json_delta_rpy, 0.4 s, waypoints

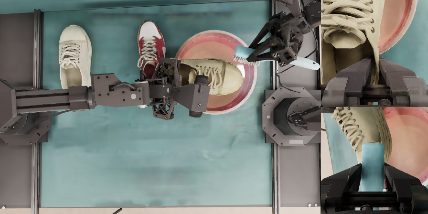R 163 -244 244, -30 67 -67, 77 -24 -59, 30. L 85 -59 184, 18 -41 -89, -96 12 -24, 3. Camera 4 -9 854, 3 0 -100, 0 -100 0

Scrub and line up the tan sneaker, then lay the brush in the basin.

{"right": {"position": {"x": -22.6, "y": 6.7, "z": 13.1}, "rotation": {"roll": -7.8, "pitch": -18.2, "yaw": 3.6}, "grip": 0.00}, "left": {"position": {"x": 14.0, "y": 13.5, "z": -0.7}, "rotation": {"roll": 1.4, "pitch": 1.1, "yaw": 0.5}, "grip": 0.00}}
